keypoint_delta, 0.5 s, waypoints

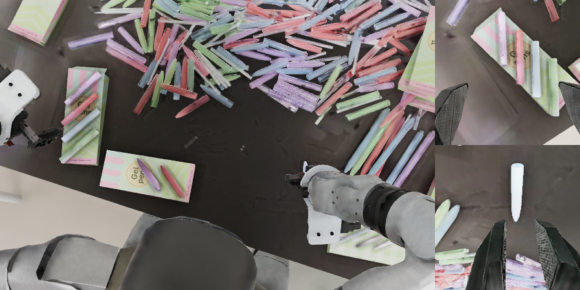R 157 898 87, -1 98 20, -100 0 -7, 22. L -281 851 194, 41 83 37, 68 -1 -74, 82. Camera 951, 0 99 16, 100 0 0

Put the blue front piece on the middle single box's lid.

R502523499501500498501500498 L500500500503500497498500503
